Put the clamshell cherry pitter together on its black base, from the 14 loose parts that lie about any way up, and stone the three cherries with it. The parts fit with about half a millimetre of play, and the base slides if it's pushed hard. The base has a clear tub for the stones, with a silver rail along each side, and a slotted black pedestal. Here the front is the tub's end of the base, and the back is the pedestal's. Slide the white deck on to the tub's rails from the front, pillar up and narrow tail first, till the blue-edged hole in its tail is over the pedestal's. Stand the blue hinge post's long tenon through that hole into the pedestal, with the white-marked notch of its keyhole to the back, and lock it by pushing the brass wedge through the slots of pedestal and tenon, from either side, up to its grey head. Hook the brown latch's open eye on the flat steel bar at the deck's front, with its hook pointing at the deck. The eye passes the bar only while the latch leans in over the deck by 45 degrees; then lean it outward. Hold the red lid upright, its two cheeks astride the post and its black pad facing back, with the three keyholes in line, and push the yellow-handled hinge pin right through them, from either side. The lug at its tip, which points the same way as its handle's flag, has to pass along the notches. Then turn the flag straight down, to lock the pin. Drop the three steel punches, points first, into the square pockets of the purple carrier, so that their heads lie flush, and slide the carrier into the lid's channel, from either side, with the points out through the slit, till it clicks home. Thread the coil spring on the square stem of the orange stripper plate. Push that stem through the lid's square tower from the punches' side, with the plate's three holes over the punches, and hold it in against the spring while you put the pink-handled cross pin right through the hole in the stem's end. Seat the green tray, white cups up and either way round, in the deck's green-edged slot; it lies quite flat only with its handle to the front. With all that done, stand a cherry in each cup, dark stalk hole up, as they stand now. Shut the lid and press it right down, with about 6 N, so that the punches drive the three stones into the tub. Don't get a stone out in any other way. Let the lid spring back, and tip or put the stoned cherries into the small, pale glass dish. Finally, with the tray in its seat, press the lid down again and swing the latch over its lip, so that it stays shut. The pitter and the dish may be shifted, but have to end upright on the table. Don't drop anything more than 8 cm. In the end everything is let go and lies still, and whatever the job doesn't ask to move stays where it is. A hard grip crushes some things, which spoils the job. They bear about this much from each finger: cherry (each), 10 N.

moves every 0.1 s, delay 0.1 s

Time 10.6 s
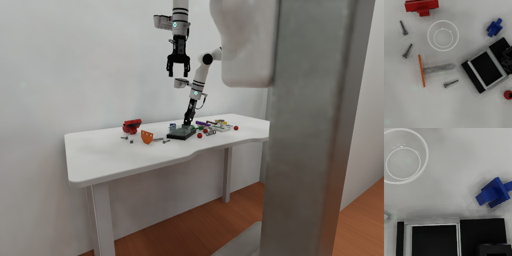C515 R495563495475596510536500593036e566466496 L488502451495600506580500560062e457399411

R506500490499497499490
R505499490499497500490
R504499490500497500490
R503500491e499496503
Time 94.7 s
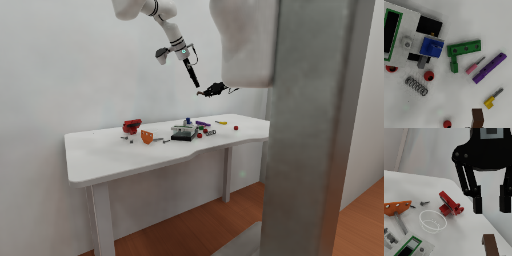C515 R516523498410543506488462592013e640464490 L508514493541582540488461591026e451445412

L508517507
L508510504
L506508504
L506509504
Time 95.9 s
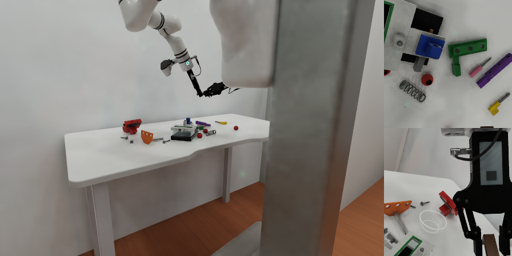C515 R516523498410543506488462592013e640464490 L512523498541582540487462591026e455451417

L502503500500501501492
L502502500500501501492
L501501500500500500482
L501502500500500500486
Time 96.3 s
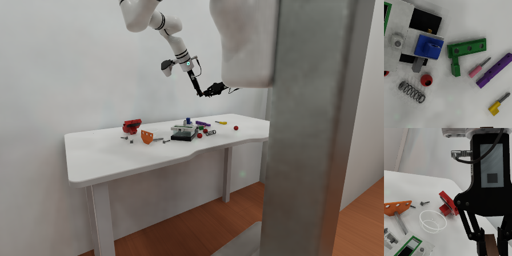C515 R516523498410543506488462592013e640464490 L513523498541582540488461592016e455451417

L500501501500500500493
L500501501500500500493
L500500500500500500493
hold
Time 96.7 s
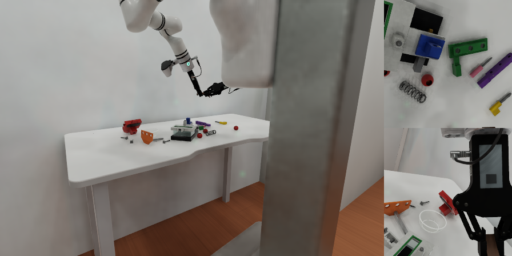C515 R516523498410543506488462592013e640464491 L513524498541582540488462592013e455452417

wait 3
R500500500499500500514
R500500500499500500511
R500500500500500500508
R500501502
hold
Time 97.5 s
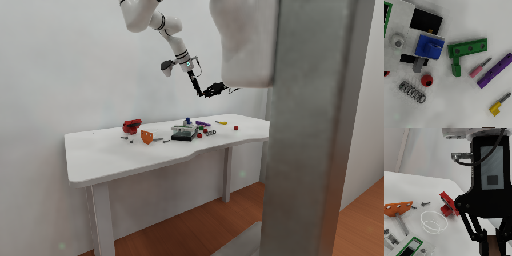C515 R516523498410543505487462592023e640464490 L513524498541582540488462592013e455452417

hold
R505497500
R511494500
R516493499
R516494500
R513494500
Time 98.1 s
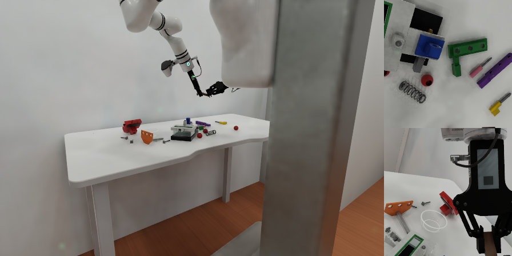C515 R521521497410543505488462592023e644461489 L513524498541582540488462592013e455452417

R508496500
R507497499
R507496499
R507496500
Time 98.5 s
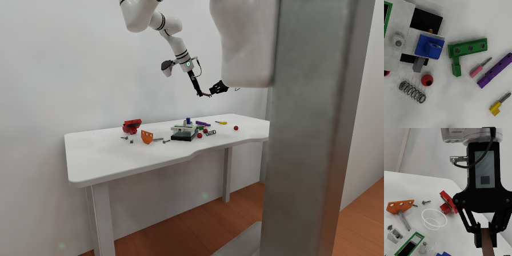C515 R524519497410543505488462592023e646458488 L513524498541582540488462592013e455452417

R507496500
R507497500
R507496499
R504497499
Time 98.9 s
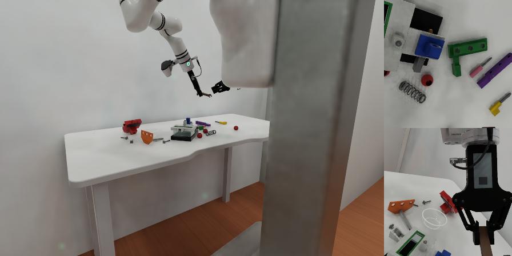C515 R527518497410543506488462592023e648456487 L513524498541582540488462592013e455452417

R501499500
hold
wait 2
L498502498501503502490
L497504496501506505490
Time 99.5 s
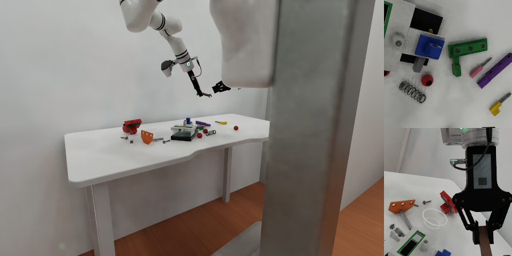C515 R527518497410543505488462592023e649455487 L513524498541582540491461591013e455451417

L495506494502510508490
L494506493503514510490
L492507492502515510490
L492507493502515510490
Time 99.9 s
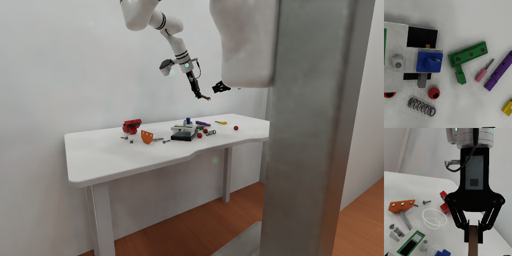C515 R527518497410543505488462592023e649455487 L510527494537586535514458590013e455450419

L492508493502514510490
L492508493502514510490
L492507493502515510490
L492507493502516509490
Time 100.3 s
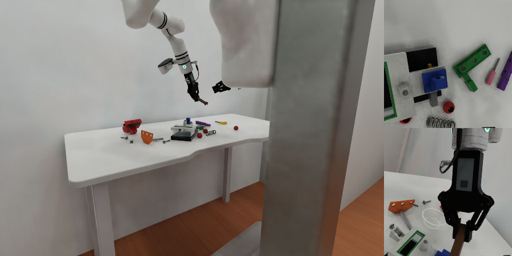C515 R527518497410543506488462592023e649455487 L508530491532590530536459584013e456448420

L492507492501516509490
L491508492501515509490
L492507493501515509490
L492507493500515508490
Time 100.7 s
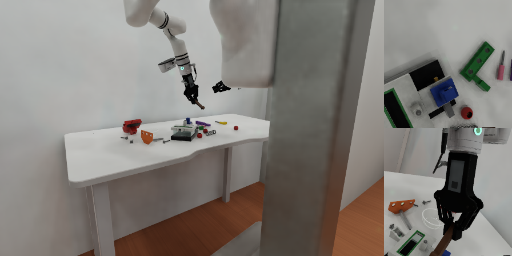C515 R527518497410543506488462592023e649455487 L504533487525594524563465570013e457446422

L493507493500516508490
L493508492500516508490
L494508492500517507490
L493507493500516507490
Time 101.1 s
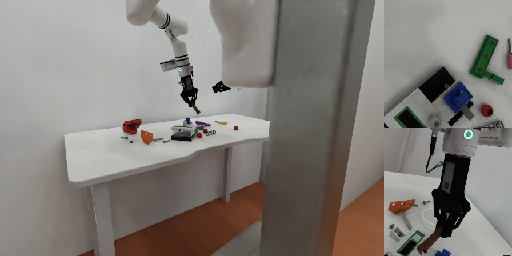C515 R527518497410543506488462592023e649455487 L501536484520596519580472554013e457445424

L494508492499516507490
L494508492499517507490
L494508493498516507490
L493507493498516507490
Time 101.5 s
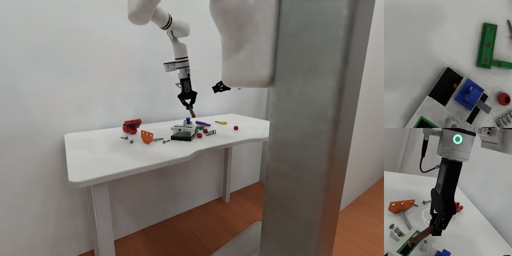C515 R527518497410543506488462592023e649455487 L498539480514598514593482532013e459444426

L494507493498517506490
L493508492498517505490
L494508492498516505490
L494508492497516505490
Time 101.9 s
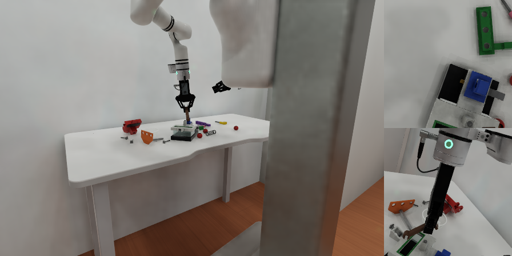C515 R527518497410543506488462592023e649455487 L494543476508599507600492505013e461444428

L494507493497517505490
L495506493497515504490
L497505496498510503490
L498505497499507502490
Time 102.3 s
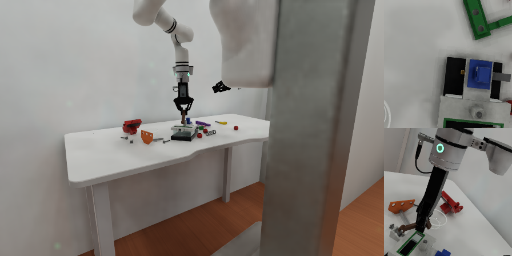C515 R527518497410543506488462592023e649455487 L492545473503600502599498484013e463444430

L498505497499508502490
L498505497498507502490
L499506498499504501490
L500507499
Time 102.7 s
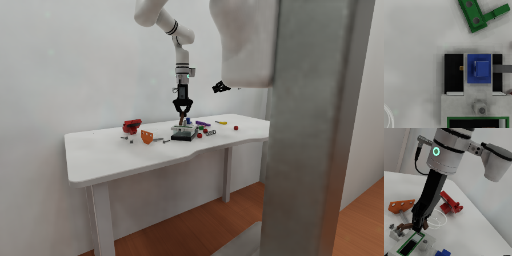C515 R527518497410543506488462592023e649455487 L491547472500600500597500475013e464445431

L500506500500501500490
L501503500
hold
hold
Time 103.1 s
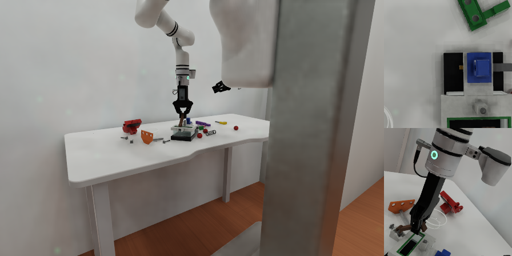C515 R527518497410543506488462592023e649455487 L491548472500600500597500474013e464445431

hold
L501502500
L501502501
L500502501
hold
L500501500
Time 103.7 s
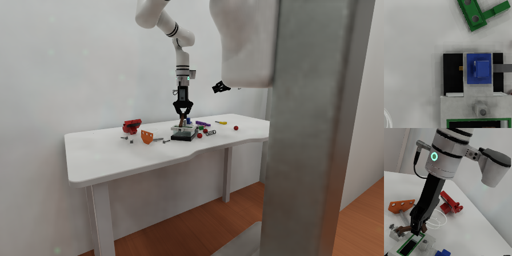C515 R527518497410543506488462592023e649455487 L491549472500600500597500474013e464446431

L500502499
L500502499
L500502500
L500502500
L500502500
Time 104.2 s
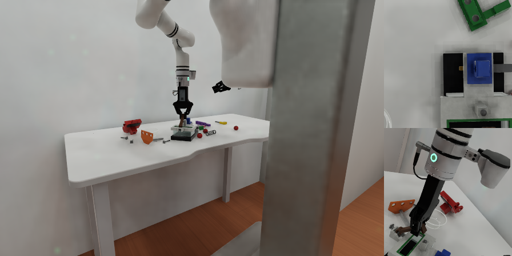C515 R527518497410543506488462592023e649455487 L491549472500600500597500474013e464446431

L500502500
L501502500
L501502500
L500502500
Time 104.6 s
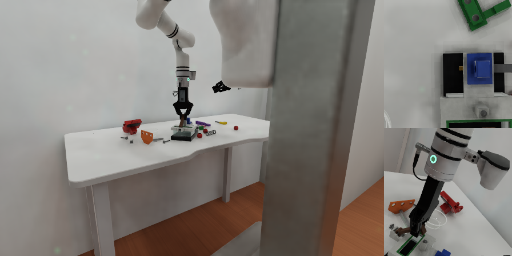C515 R527518497410543506488462592023e649455487 L491550472500600500597500474013e464447431

L500502499
L499502499
L500502500
L500502500
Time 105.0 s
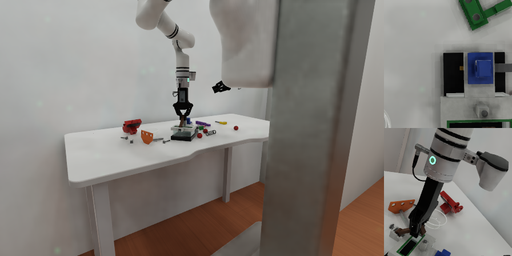C515 R527518497410543506488462592023e649455487 L491550472500600500597500474013e465447431

L500502500
L500502500
L500502500
L500502500
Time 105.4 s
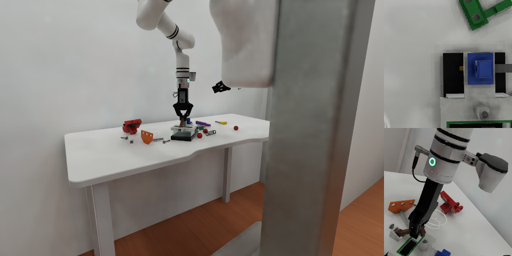C515 R527518497410543506488462592023e649455487 L491551472500600500597500474013e465447431

L500502500
L501502500
L500502499
L500502499
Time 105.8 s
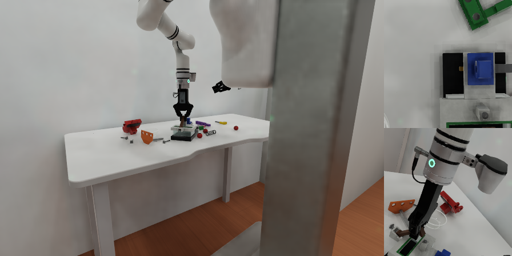C515 R527518497410543506488462592023e649455487 L491552472500600500597500474013e465448431

L499502500
L500502500
L500502500
L500502500
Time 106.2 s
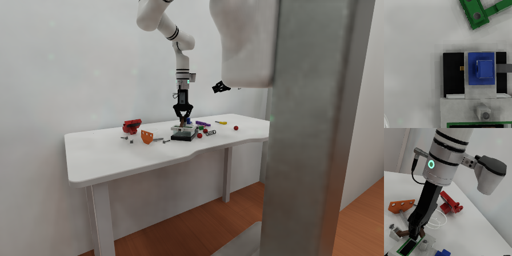C515 R527518497410543506488462592023e649455487 L491552472500600500597500474013e465448431

L500502500
L500502500
L500502500
L500502500
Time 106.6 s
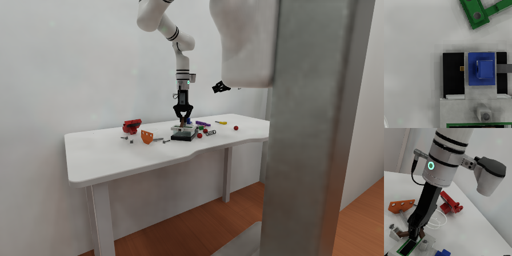C515 R527518497410543506488462592023e649455487 L491553472500600500597500474013e465448431

hold
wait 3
L500500499504500499490
L500498498509500498490
L499495496513500496490
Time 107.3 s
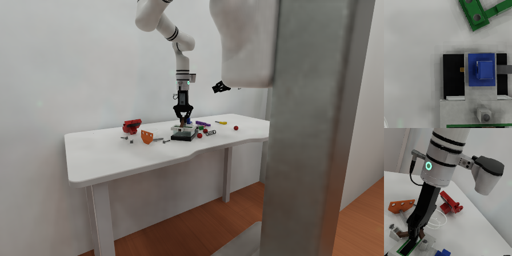C515 R527518497410543506488462592023e649455487 L491553472501600505597501474013e463449428

L498494494515500495490
L497494493516500495490
L497495493516500495490
L497495492516500495490
